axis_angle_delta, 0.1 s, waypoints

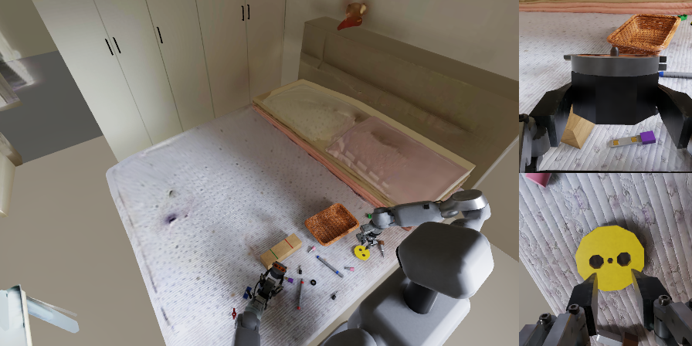R 309 -406 89, 1 0 -100, 96 -28 1, 32. L 443 126 209, 43 -86 -27, -90 -41 -13, 64. Camera 41 520 1495, 56 -40 -73, -58 -81 0

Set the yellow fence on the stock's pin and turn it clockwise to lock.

right position: -0.2 -0.4 -1.1; rotation: 0.30 0.95 -0.08 0.3; gripper: 3.2
left position: 0.0 0.0 0.0; rotation: 0.33 0.94 -0.07 0.8; gripper: 4.5
